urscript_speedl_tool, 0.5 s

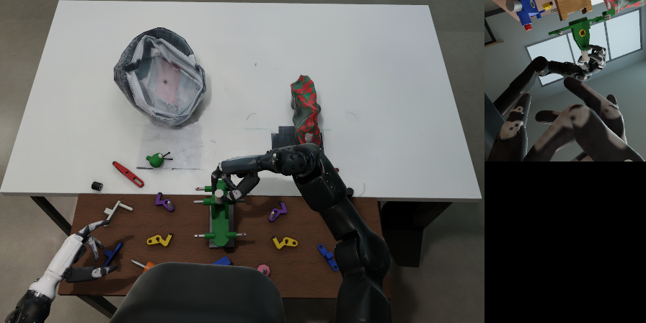R -47 911 418, -66 26 -70, -73 0 69, 20, tips -74 91 151, -80 134 160, -83 101 130, -110 121 131, -96 103 84. L -284 934 307, 98 -6 19, -20 -29 94, 86, tips 65 75 157, 68 175 159, 74 111 130, 101 133 132, 88 112 84. Camera 1102, 1 87 49, 100 -1 0

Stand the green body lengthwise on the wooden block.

speedl(in_tool([-0.007, 0.000, 0.001, 0.00, 0.00, 0.00]), a=5) # right
rq_move(255) # right
set_thumb([0.000, 0.000, 0.000]) # right
set_index([0.000, 0.000, 0.000]) # right
set_middle([0.000, 0.000, 0.000]) # right
set_ring([0.000, 0.000, 0.000]) # right
set_little([0.000, 0.000, 0.000]) # right
speedl(in_tool([0.000, 0.000, 0.000, 0.00, 0.00, 0.00]), a=5) # left
rq_move(0) # left
set_thumb([0.000, 0.000, 0.000]) # left
set_index([0.000, 0.000, 0.000]) # left
set_middle([0.000, 0.000, 0.000]) # left
set_ring([0.000, 0.000, 0.000]) # left
set_little([0.000, 0.000, 0.000]) # left
